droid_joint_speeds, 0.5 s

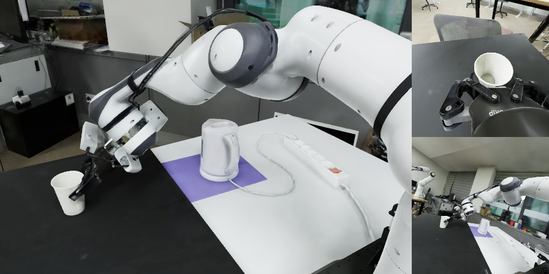R joints 4 75 26 -67 49 152 69, 732 382 83, 20 74 -64, 97 -26 0, 88. Camera -142 438 650, 78 -44 -45, -49 -87 0

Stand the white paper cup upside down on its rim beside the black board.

[0.00, 0.00, 0.00, -0.01, 0.00, 0.00, 0.01, 0.45]
